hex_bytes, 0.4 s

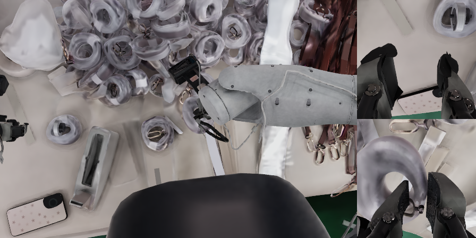R 72 866 197, -11 98 14, 82 1 57, 17. L -396 843 142, 0 97 24, 100 1 -5, 38. Camera 1007, 0 98 19, 100 0 0

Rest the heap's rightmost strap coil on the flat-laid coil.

8975C88D28EC83774CFFF800800800800800800AD7
